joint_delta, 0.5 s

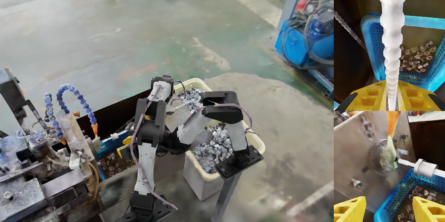R joints 62 108 45 45 13 24, 262 186 124, 63 72 -31, 63 -70 -34, 52. L joints -40 122 98 -68 -22 47, 346 19 96, 22 30 -93, -97 -1 -24, 10. Camera -367 354 1105, 55 -33 -77, -51 -86 1

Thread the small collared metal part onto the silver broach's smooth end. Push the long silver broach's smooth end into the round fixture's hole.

R500500500500500500499 L513510520472526526490
